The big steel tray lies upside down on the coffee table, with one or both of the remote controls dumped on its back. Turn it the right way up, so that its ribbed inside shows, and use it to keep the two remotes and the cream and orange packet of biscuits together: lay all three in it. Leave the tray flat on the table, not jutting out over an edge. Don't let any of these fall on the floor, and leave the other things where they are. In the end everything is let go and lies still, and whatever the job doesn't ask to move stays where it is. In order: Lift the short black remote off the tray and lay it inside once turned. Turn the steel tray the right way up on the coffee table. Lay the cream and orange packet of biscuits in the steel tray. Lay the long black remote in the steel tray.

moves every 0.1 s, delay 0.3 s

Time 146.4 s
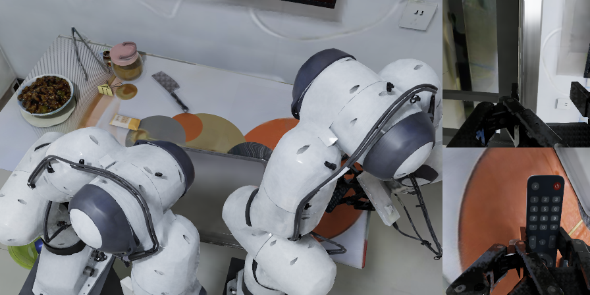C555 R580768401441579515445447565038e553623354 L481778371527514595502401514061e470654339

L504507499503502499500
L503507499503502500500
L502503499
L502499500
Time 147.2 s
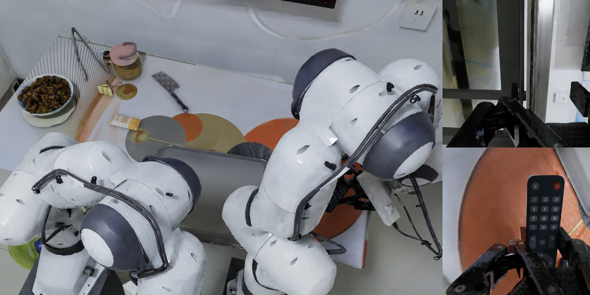C555 R580768401441579515445447565038e553623354 L482782370530509595503400509061e473661336

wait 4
L505500513
L509500526
L510501534
L510501532
L506490518
L502480507
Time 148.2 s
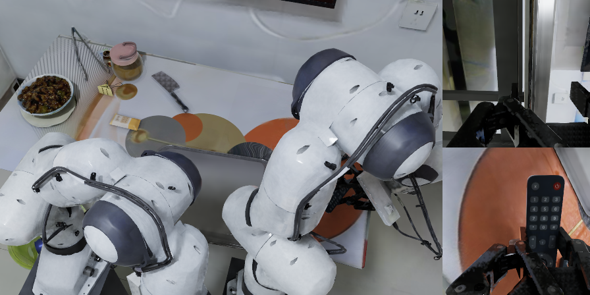C555 R580768401441579515445447565038e553623354 L484782378530509595502400508061e473660338

L501465500
L500458501
L500452507500499500488
L500452510500500500488
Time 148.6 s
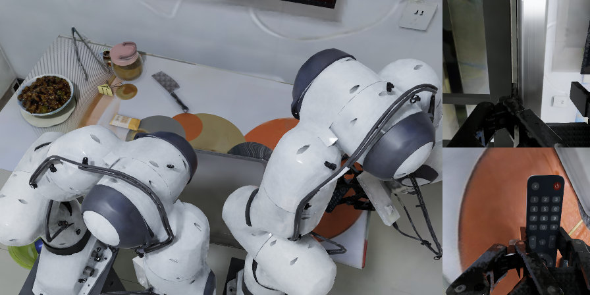C555 R580768401441579515445447565038e553623354 L487775385530509595502400509061e468651345

L501453514500500500480
L501454517500500500490
L503456522500499500481
L504458525500500501490
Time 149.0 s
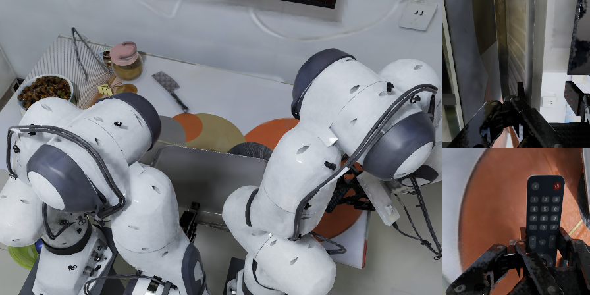C555 R580768401441579515445447565038e553623354 L488757388530508595502400508049e455635350

L505462529499501501483
L506463532499501500492
L506473529500500500483
L506482524500500500490
